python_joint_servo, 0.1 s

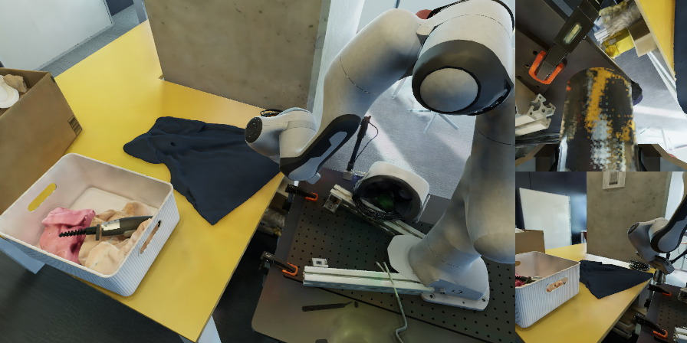R joints 2 21 -13 -131 -36 122 13, 413 -173 103, -45 -48 -75, 74 -67 -1, 53. Camera 312 503 841, 24 -60 -76, -93 -37 0
arm.servo_j([0.027, 0.362, -0.225, -2.293, -0.620, 2.132, 0.226])
arm.gripper.move(0.053)

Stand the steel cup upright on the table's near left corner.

arm.servo_j([-0.053, 0.212, -0.151, -2.382, -0.391, 2.292, -0.114])
arm.gripper.move(0.049)
